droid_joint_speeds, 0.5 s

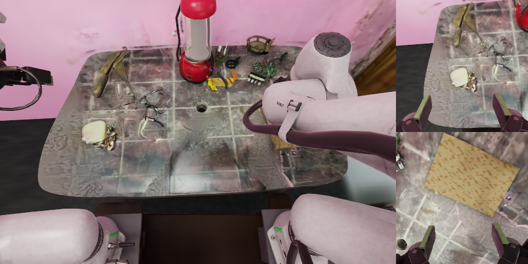R joints -16 -27 24 -163 8 147 58, 384 -308 176, 16 -9 -98, -82 -57 -8, 85. L joints 4 -64 6 -160 2 127 10, 349 383 397, 50 1 -87, -1 -100 -1, 91. Camera -4 -10 849, 42 -1 -91, -3 -100 -1

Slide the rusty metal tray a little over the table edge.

[-0.18, 0.38, 0.19, 0.11, -0.09, 0.12, 0.48, 0.11, 0.00, 0.00, 0.00, 0.00, 0.00, 0.00, 0.00, 0.00]
